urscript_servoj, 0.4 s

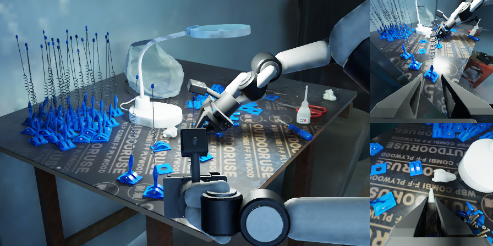R joints -27 22 -55 -89 33 32 -1, 485 59 15, 45 55 -70, 77 -64 0, 17. L joints 56 18 53 -132 23 2 -79, 256 315 70, 69 -63 -35, -67 -74 1, 41. Camera -210 805 486, 64 -65 -40, -71 -70 -1
servoj([-0.4705, 0.3894, -0.9647, -1.5506, 0.5719, 0.5661, -0.0104]) # right
rq_move(208) # right
servoj([0.9713, 0.3181, 0.9316, -2.2979, 0.3961, 0.0338, -1.3741]) # left
rq_move(139) # left

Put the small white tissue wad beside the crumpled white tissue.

servoj([-0.4828, 0.4148, -0.9626, -1.6048, 0.6035, 0.5982, 0.0080]) # right
rq_move(182) # right
rq_move(135) # left
